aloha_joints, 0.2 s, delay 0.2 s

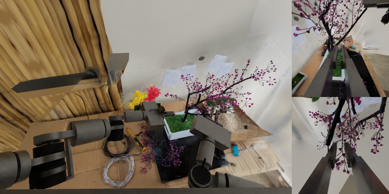R joints 108 -92 17 76 -73 -98 111, 454 -311 400, 89 -46 1, 44 86 25, 15. L joints -125 -115 165 -18 15 -26 -42, 503 -135 321, 26 -93 -27, -96 -27 1, 6. Torso joints 56. Base. Camera 77 -3 911, 68 0 -73, 0 -100 -1
[-2.186, -1.999, 2.888, -0.313, 0.269, -0.462, -0.730, 0.08, 1.890, -1.609, 0.297, 1.320, -1.269, -1.702, 1.937, 0.19, 0.056, 0.000, 0.000, 0.000]

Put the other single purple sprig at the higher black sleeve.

[-2.186, -1.999, 2.888, -0.313, 0.269, -0.462, -0.730, 0.08, 1.863, -1.623, 0.275, 1.333, -1.295, -1.733, 1.928, 0.17, 0.056, 0.000, 0.000, 0.000]
